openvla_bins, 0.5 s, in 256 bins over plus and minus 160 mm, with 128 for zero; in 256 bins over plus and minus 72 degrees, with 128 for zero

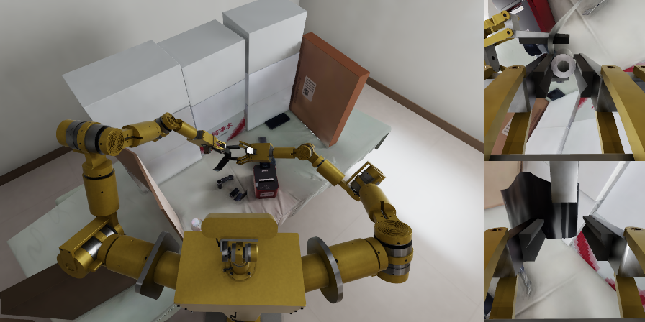R -67 -40 1253, -88 -1 47, 13 -97 22, 43. L -88 -49 1220, 45 25 86, -88 -1 47, 25. Camera 1255, -1 -56 -83

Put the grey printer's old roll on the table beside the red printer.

168 127 104 128 128 128 127 128 128 128 128 128 128 48
